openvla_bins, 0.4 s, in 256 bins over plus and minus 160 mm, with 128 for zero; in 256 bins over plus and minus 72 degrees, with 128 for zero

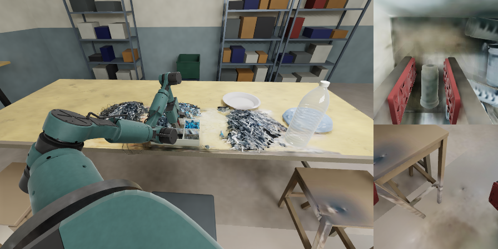R 735 467 431, 60 14 79, 67 45 -59, 86. L -51 5 932, 23 80 56, -8 59 -80, 21. Base. Head 47 36. Camera 574, -1 -81 -59

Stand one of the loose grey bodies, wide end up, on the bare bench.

128 128 128 128 128 128 255 122 127 129 128 128 128 60 128 128 128 128 128
